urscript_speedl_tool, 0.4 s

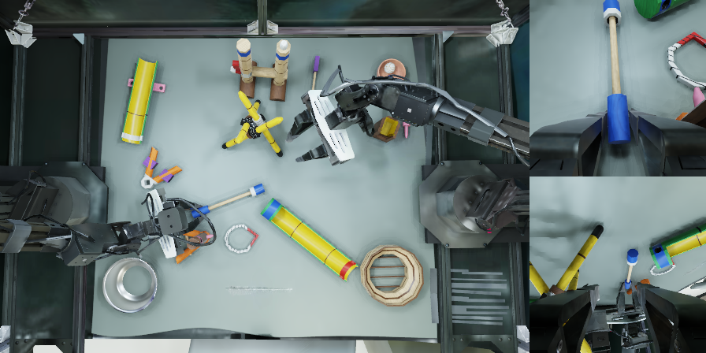R 67 732 113, -53 79 -32, 36 -14 -92, 37. L -152 843 -22, 71 66 23, 30 0 -95, 17. Camera 854, 0 100 7, 100 0 0

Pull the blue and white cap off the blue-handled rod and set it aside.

speedl(in_tool([-0.023, 0.040, -0.022, 0.04, 0.05, -0.68]), a=5) # right
rq_move(95) # right
speedl(in_tool([-0.001, 0.000, -0.001, 0.00, 0.00, 0.00]), a=5) # left
rq_move(254) # left
